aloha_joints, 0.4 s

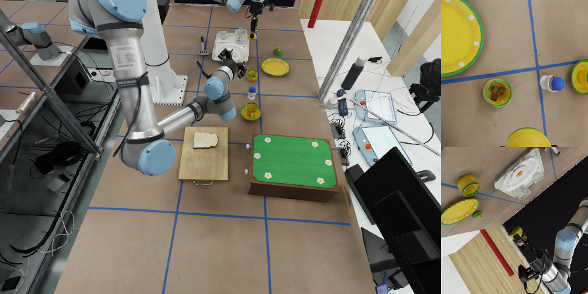R joints 40 -77 101 10 106 -119, 436 -166 369, 29 94 -15, -75 33 57, 73. L joints -56 -123 -99 -101 -143 -54, 530 186 276, -7 -39 -92, -13 -91 40, 52. Camera 400 -1124 1003, -2 57 -82, 100 5 0
[-0.972, -2.151, -1.733, -1.765, -2.493, -0.946, 0.60, 0.703, -1.352, 1.769, 0.179, 1.848, -2.084, 0.83]

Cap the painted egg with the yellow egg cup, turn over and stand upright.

[-0.864, -2.373, -1.720, -1.796, -2.476, -1.131, 0.14, 0.707, -1.183, 1.581, 0.402, 1.871, -2.647, 0.84]
